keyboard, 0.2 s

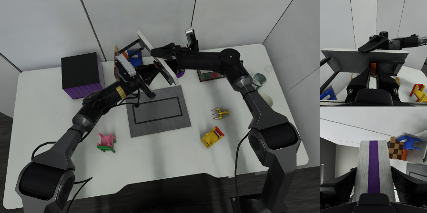R -6 577 395, -97 18 18, 21 97 15, 84. L -10 583 365, 82 1 57, 57 0 -82, 11. Camera 860, 0 93 37, 100 0 0

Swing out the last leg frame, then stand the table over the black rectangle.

R> x16 L> a1 w1 x6
